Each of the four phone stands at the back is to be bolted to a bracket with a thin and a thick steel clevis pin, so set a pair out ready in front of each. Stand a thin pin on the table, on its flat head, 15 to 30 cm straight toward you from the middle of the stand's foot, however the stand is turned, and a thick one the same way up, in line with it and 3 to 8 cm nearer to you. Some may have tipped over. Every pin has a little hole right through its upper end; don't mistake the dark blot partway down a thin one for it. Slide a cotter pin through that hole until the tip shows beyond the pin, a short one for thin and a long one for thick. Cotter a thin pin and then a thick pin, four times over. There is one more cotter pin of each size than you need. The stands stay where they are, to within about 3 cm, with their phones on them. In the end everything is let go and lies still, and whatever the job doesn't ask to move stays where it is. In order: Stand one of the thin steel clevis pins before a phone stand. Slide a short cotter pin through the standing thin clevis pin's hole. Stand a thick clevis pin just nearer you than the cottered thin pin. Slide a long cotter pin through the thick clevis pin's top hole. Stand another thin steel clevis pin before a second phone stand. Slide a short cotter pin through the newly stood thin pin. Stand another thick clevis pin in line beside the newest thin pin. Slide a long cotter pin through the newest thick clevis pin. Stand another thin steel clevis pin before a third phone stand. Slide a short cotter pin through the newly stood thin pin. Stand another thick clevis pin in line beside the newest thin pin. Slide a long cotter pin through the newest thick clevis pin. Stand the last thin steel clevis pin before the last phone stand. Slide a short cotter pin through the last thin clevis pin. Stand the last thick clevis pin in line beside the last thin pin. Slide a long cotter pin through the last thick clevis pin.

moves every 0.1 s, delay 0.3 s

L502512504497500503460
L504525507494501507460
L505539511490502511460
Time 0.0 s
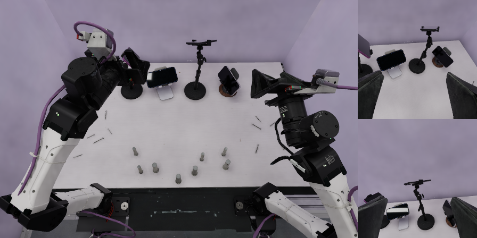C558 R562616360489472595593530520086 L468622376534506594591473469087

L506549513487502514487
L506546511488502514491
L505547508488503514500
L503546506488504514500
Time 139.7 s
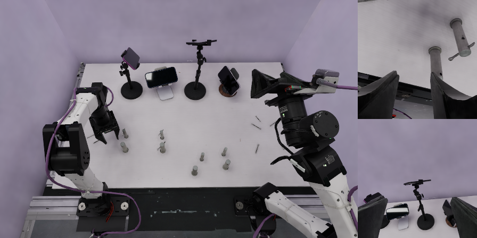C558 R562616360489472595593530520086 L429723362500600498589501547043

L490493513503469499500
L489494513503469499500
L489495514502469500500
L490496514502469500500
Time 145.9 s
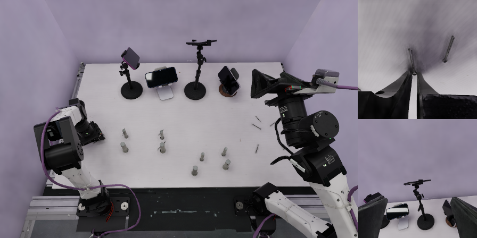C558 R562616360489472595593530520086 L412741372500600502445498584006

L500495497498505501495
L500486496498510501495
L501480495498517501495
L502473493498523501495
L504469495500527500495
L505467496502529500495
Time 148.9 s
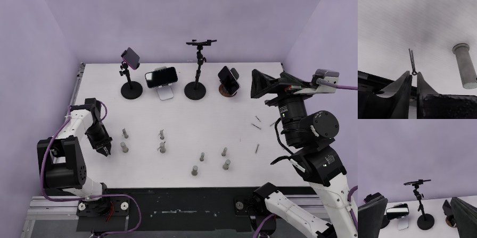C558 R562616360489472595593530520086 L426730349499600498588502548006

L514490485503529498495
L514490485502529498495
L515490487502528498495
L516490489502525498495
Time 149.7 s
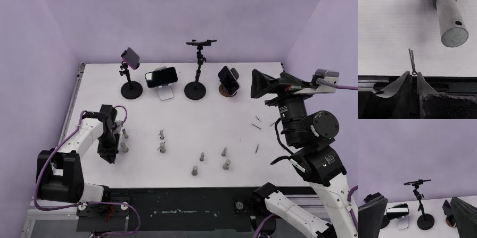C558 R562616360489472595593530520086 L433729340499600499600501496006

L509491509502507497495
L510490512502506497495
L510489513504505497495
L509487514505503497495
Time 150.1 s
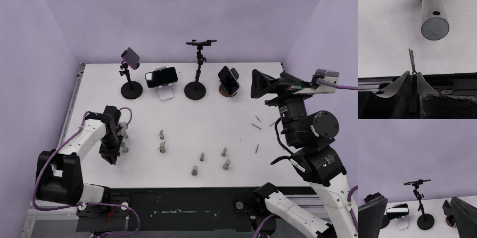C558 R562616360489472595593530520086 L435729339498600498599501486006

L508487512505502497495
L507487512505502497495
L507487511505502497495
L507487511505502497495
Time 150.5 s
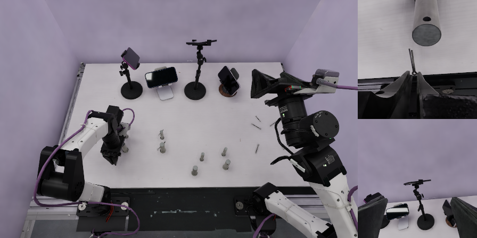C558 R562616360489472595593530520086 L435730339498600496598501482006

L506489509505501497495
L504492504503501497495
L503495500
L502497499
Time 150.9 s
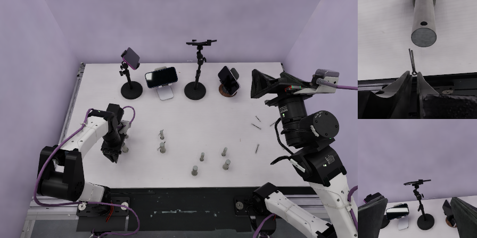C558 R562616360489472595593530520086 L436728342499600499598501481006

L502499499
hold
hold
hold
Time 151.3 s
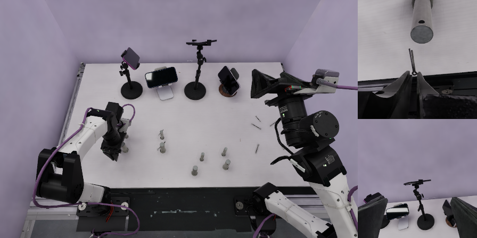C558 R562616360489472595593530520086 L436727342500600501598501480006

hold
hold
hold
L501501500500506501495
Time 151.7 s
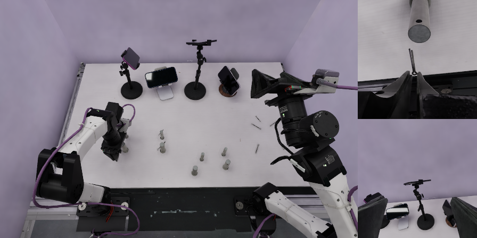C558 R562616360489472595593530520086 L437727342501600501598500480006

L503501501500513501495
L502501502500512501495
L501501503500508501495
L499501504500503501495
L499501504
L500501505
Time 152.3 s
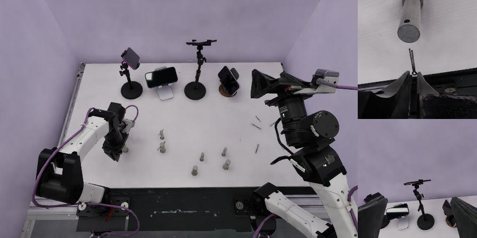C558 R562616360489472595593530520086 L438727342501600501596500470006

L500501505
L500502504
L499502503
L499502503
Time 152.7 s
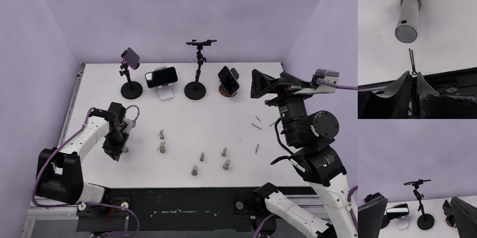C558 R562616360489472595593530520086 L438727342501600501595500470006

L499502503
L499502503
L499501503
L499500503
L499500503
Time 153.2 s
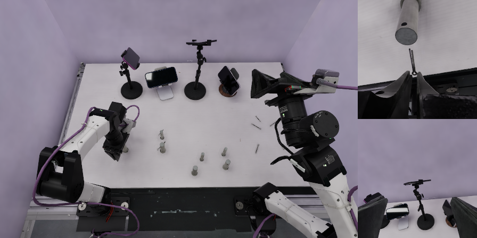C558 R562616360489472595593530520086 L438727343501600500595500470006

hold
hold
hold
L502500501500494500495
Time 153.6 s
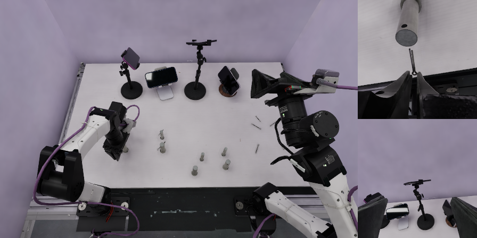C558 R562616360489472595593530520086 L438727343500600500595500470006

L505500501500488500495
L505499502500488500495
L504499502500490500495
L502499502500493500495
L501500501500495500495
L501500501500496500495
L501500501500497500495
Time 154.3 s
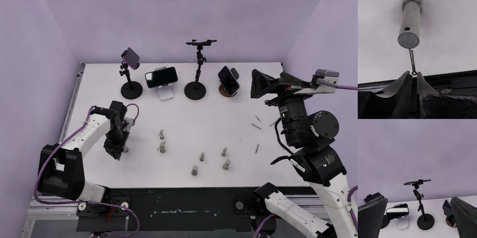C558 R562616360489472595593530520086 L439727344500600500597500476006

hold
hold
hold
hold
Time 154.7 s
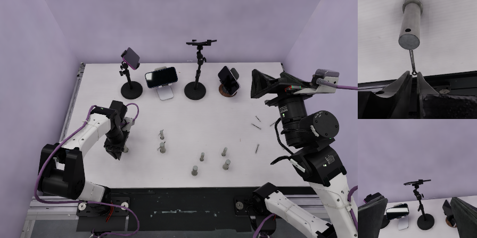C558 R562616360489472595593530520086 L439727344500600500598500478006

L500500501
L500500502
L501500503
L501500503
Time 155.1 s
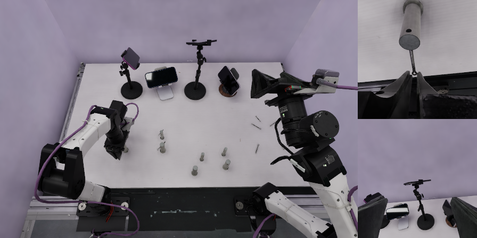C558 R562616360489472595593530520086 L439727344500600500598500480006

L501500502
L500500502
hold
L500500502
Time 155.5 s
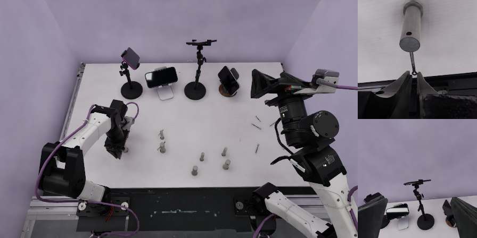C558 R562616360489472595593530520086 L440727345500600500598500480006

hold
hold
hold
hold
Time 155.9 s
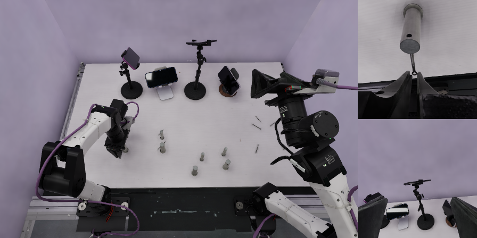C558 R562616360489472595593530520086 L440727345500600500598500480006

L500500501
L500500502
L500500504
L501500504
L501500504
L501500504
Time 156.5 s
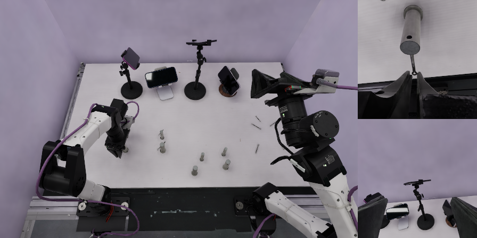C558 R562616360489472595593530520086 L440727346500600500598500480006

L500500503
hold
hold
hold
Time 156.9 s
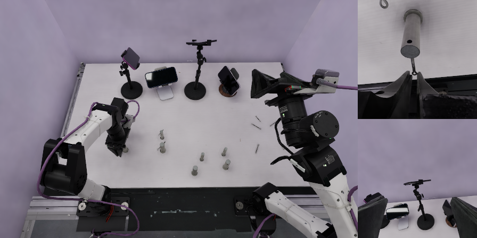C558 R562616360489472595593530520086 L440727347500600500598500480006

hold
L500500501
L501500503
L501500504
L501500505
L501500505
L501500505
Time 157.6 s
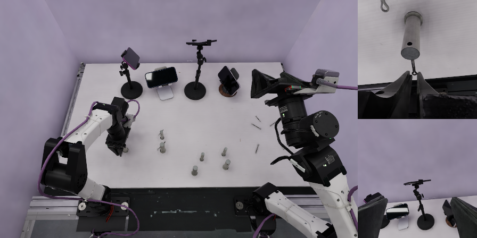C558 R562616360489472595593530520086 L440727348500600500598500480006

L501500505
L501500505
L501500505
L501500505
